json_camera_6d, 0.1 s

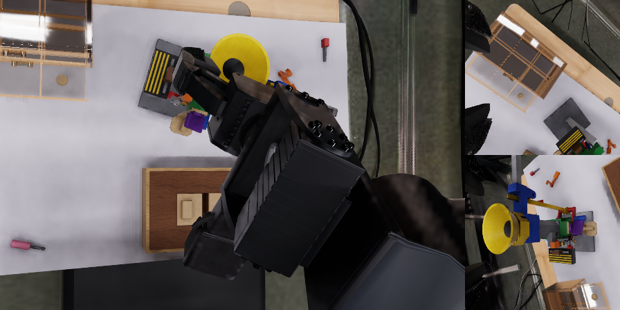R 12 -91 492, -10 -47 88, -90 -33 -29, 82. L -318 -167 483, 2 -11 99, 57 81 8, 65. Camera 876, 30 -4 -95
{"right": {"position": [0.012, -0.091, 0.492], "rotation": [-0.427, 0.816, 0.389, -0.898, -0.333, -0.287], "gripper": 0.082}, "left": {"position": [-0.318, -0.167, 0.483], "rotation": [0.818, -0.569, -0.080, 0.575, 0.815, 0.078], "gripper": 0.065}}

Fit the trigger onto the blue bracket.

{"right": {"position": [0.012, -0.091, 0.492], "rotation": [-0.428, 0.816, 0.389, -0.898, -0.334, -0.287], "gripper": 0.078}, "left": {"position": [-0.318, -0.167, 0.483], "rotation": [0.819, -0.569, -0.080, 0.574, 0.815, 0.078], "gripper": 0.065}}
